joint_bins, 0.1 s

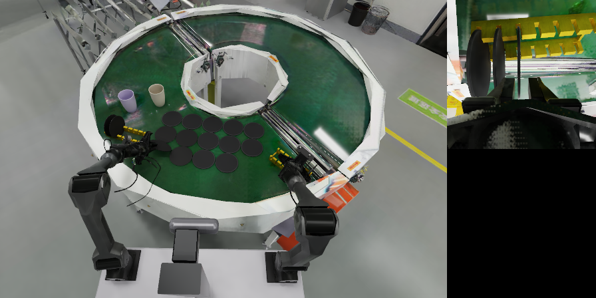R joints -1 94 -49 -60 28 96, 380 -385 119, 56 -41 -72, 68 73 12, 15. L joints 7 119 -72 -74 31 12, 498 259 74, 62 -41 -67, -55 38 -75, 4. Camera -147 -47 1011, 56 -2 -83, 1 -100 3

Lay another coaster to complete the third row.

128 129 128 127 127 129 46 128 128 129 126 125 130 0
